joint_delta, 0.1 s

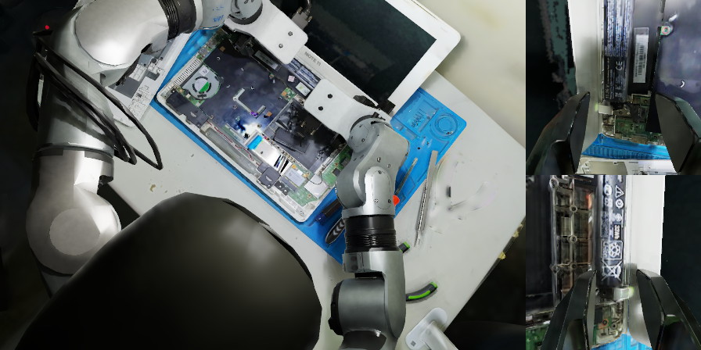R joints -63 -1 35 35 -37 28 50, 364 50 35, 40 40 -83, 90 1 44, 27. L joints -91 59 -104 36 -29 6 -51, 354 230 52, 17 -9 -98, -99 -1 -17, 48. Camera 106 5 728, 13 11 -98, 66 -75 0

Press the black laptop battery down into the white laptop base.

R493505491533509475489501 L500500500500500500500499
